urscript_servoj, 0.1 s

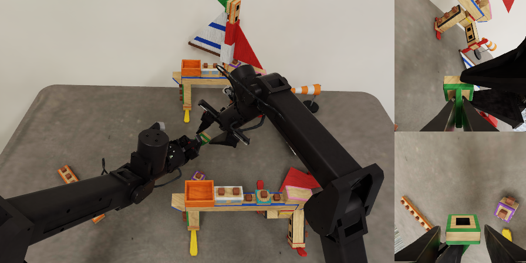R joints 24 133 136 -69 -31 46, 452 -12 168, 9 60 -79, -26 -76 -60, 44. L joints -32 101 59 23 8 -55, 432 8 164, 71 -60 -36, -10 -60 80, 5. Camera 6 11 716, 65 0 -76, 2 -100 1
servoj([0.4138, 2.3178, 2.3809, -1.2124, -0.5348, 0.7958]) # right
rq_move(129) # right
servoj([-0.5550, 1.7705, 1.0361, 0.3932, 0.1317, -0.9616]) # left
rq_move(239) # left

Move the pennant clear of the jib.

servoj([0.4139, 2.3113, 2.3721, -1.2073, -0.5348, 0.7958]) # right
rq_move(124) # right
rq_move(255) # left
